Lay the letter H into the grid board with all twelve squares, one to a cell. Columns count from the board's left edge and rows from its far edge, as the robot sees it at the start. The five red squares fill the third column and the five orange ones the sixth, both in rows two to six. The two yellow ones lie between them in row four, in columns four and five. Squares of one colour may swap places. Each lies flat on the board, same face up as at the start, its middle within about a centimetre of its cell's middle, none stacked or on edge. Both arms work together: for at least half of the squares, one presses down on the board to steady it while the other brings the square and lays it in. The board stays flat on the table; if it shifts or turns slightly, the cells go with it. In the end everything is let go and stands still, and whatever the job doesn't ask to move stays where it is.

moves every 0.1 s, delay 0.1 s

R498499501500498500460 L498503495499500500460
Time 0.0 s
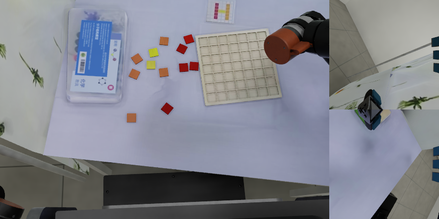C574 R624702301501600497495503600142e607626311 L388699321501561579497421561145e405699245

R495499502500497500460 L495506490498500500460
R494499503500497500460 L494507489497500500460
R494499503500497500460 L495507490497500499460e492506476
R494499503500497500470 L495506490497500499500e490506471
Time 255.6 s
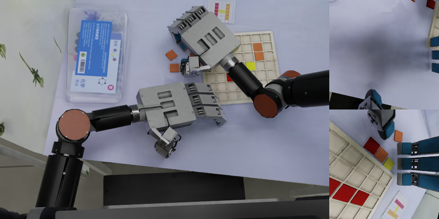C574 R511721356493599513510514402018e605651305 L506719296486598487566519573141e432689233

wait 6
R502506500
R503512500
R501508499
R500503499
R500503500
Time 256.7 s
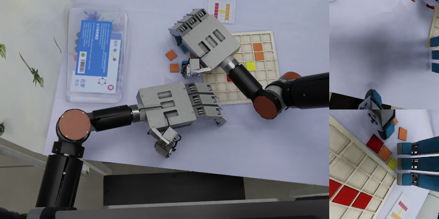C574 R512724356493599513510514402018e605653304 L506719296486598487566519573141e432689233

R505502500
R510500500
R508500501
R505500501
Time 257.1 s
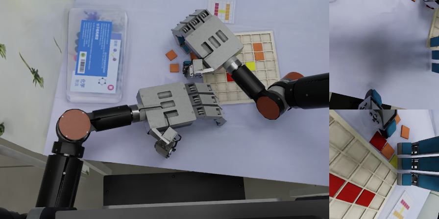C574 R514724356493599513510514402018e606653305 L506719296486598487566519573141e432689233

R503499500
R501498500
R500496500
R501494500
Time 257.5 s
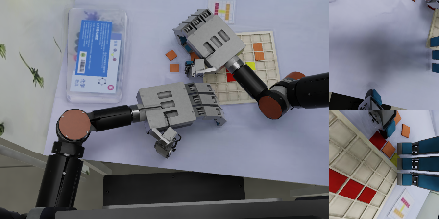C574 R515724356493599513511514402018e607652305 L506719296486598487566519573141e432689233

R502492501
R503492501
R505493501
R506494501
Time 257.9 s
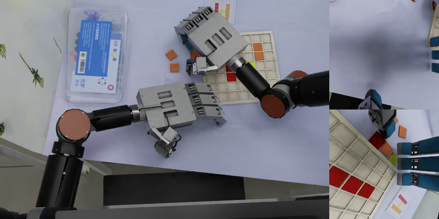C574 R516720356493599513511514402018e609649306 L506719296486598487566519573141e432689233

R506495501
R507496501
R507497501
R507498500
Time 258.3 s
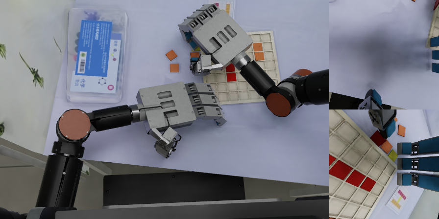C574 R519719356493599513510514402018e612648307 L506719296486598487566519573141e432689233

R506499500
R505500501
R503500501
hold
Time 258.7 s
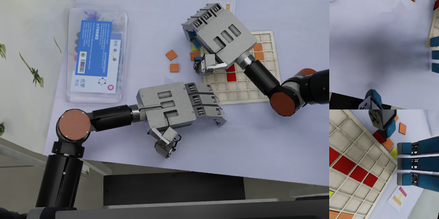C574 R521718356493599513510514402018e613647308 L506719296486598487566519573141e432689233

R500498500
R500497500
R500497500
R501496500
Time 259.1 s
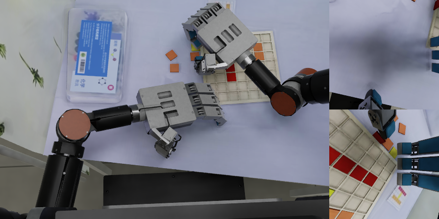C574 R521718356493599513511514402018e614646308 L506719296486598487566519573141e432689233

R501497498499502500512
R501500496497503499512
R501501495497503499506
R501500496498502499500
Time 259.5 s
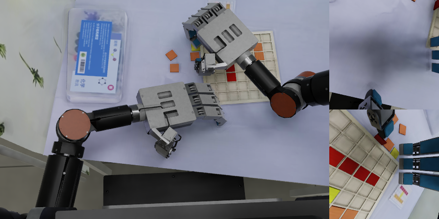C574 R522717355495599511507511401027e614645308 L506719296486598487566519573141e432689233

R501500495498502499500
R501500497
R500501497498501499500
R500501497498502499500
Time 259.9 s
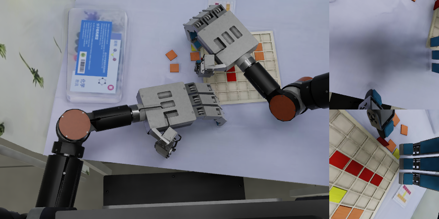C574 R522717353498600508505508400028e614645308 L506719296486598487566519573141e432689233

R500499498498502500500
R500500497
R501500498499501499500
R501500498
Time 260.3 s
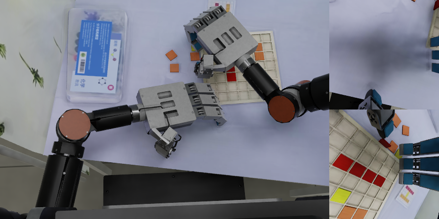C574 R522717352498600506503506400028e614645308 L506719296486598487566519573141e432689233

R500500498499501500500
R500500498499502500500
R500500498499502499500
R500501497
